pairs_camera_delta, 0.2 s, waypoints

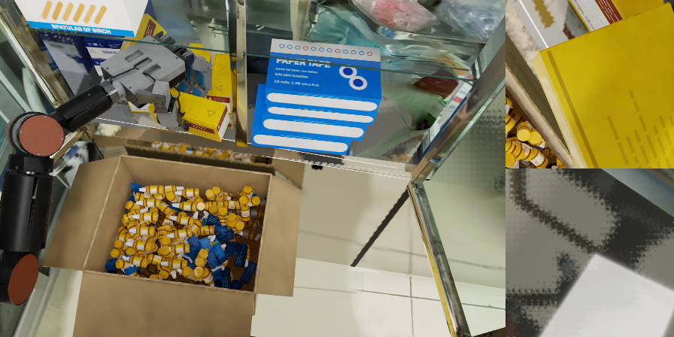R 486 136 593, 11 -63 77, -3 77 64, 140, tips -101 -34 150, -163 -199 128, -134 -218 125, -105 -236 123. L -139 -120 871, 2 50 87, 21 -85 48, 44, tips -104 55 141, -106 127 140, -73 132 134, -39 134 121. Camera 866, 0 -48 -88

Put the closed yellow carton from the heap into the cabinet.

R: grip=+1 index index_x=+0 index_y=+0 index_z=+0 middle middle_x=+0 middle_y=-1 middle_z=+0 ring ring_x=+1 ring_y=+1 ring_z=+1 | L: position x=+11 y=-44 z=+21 rotation rx=+1.4 ry=-1.8 rz=-4.7 grip=-3 thumb thumb_x=+0 thumb_y=+0 thumb_z=+0 index index_x=+0 index_y=+0 index_z=+0 middle middle_x=+0 middle_y=+0 middle_z=+0 ring ring_x=+0 ring_y=-1 ring_z=+0
